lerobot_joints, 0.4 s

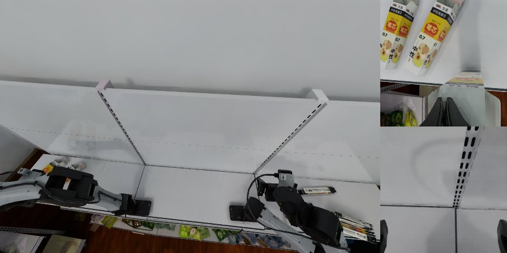R joints 52 9 53 -91 41 35, 105 -353 233, 83 0 -55, 0 -100 0, 98. L joints 101 97 94 -75 29 104, 13 667 218, 44 28 -86, -3 -95 -33, 5. Camera -121 -12 882, 62 3 -78, 5 -100 0
{"right_j1.pos": 52.0, "right_j2.pos": 9.1, "right_j3.pos": 53.1, "right_j4.pos": -91.3, "right_j5.pos": 40.8, "right_j6.pos": 35.3, "right_grip.pos": 100, "left_j1.pos": 101.1, "left_j2.pos": 97.1, "left_j3.pos": 94.4, "left_j4.pos": -74.7, "left_j5.pos": 28.6, "left_j6.pos": 103.7, "left_grip.pos": 5}

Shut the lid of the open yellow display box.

{"right_j1.pos": 43.4, "right_j2.pos": 21.7, "right_j3.pos": 53.2, "right_j4.pos": -88.1, "right_j5.pos": 41.6, "right_j6.pos": 44.2, "right_grip.pos": 32, "left_j1.pos": 102.8, "left_j2.pos": 96.9, "left_j3.pos": 90.1, "left_j4.pos": -71.5, "left_j5.pos": 29.0, "left_j6.pos": 105.7, "left_grip.pos": 5}
